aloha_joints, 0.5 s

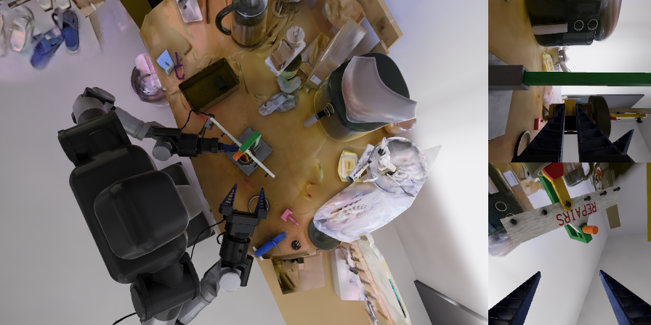R joints 27 -31 4 -137 -130 35 14, 291 -84 344, 62 77 14, -75 53 40, 89. L joints 7 40 -51 -110 64 -32 47, 331 57 154, 89 -45 1, 0 2 100, 17. Camera 281 -58 1347, 3 5 -100, 90 -44 1
[0.116, 0.694, -0.884, -1.928, 1.120, -0.567, 0.824, 0.17, 0.470, -0.545, 0.071, -2.389, -2.274, 0.604, 0.244, 0.86]

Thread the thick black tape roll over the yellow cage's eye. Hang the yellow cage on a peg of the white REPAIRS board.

[0.120, 0.722, -0.893, -1.924, 1.104, -0.592, 0.795, 0.00, 0.470, -0.545, 0.071, -2.389, -2.274, 0.604, 0.244, 0.86]
